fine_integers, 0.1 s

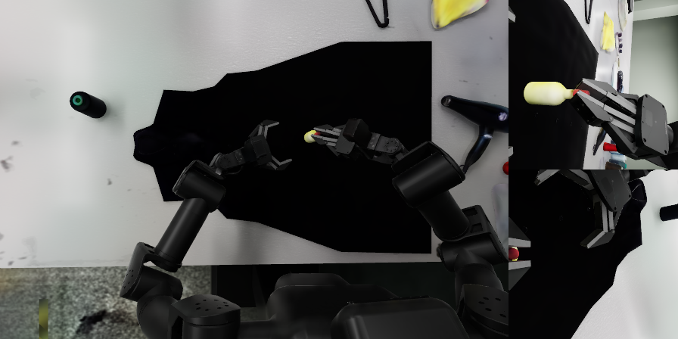R 387 -48 174, 27 65 -71, 92 -38 0, 14. L 371 33 130, 34 -90 -26, -94 -35 0, 106. Camera 287 202 968, 0 -9 -100, 2 -100 9
38676,-4768,17379,-21346,-14283,-8829,1393,37126,3251,13040,16974,-11742,12992,10550

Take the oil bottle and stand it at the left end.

38902,-3803,17399,-21154,-14436,-8807,0,37384,2373,12837,16915,-11789,12948,10564
